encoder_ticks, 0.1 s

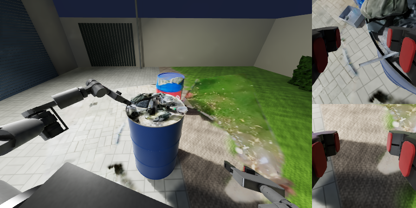R joints 103 -90 72 82 -14 -50 -156, 705 -417 657, 74 -2 -67, -1 -100 2, 106. L joints -147 -51 142 -69 -39 52 -8, 901 592 922, 73 5 -69, -23 -92 -31, 106. Torso joints 518. Base. Head 18 33. Camera 127 16 1470, 80 26 -54, 31 -95 0
3221,1029,2864,2984,1885,1484,270,106,380,1473,3665,1268,1602,2634,1954,106,518,0,0,2048,2253,2422

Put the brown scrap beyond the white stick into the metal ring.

3221,1029,2864,2984,1885,1484,270,106,386,1472,3665,1268,1605,2630,1951,106,518,0,0,2048,2252,2422
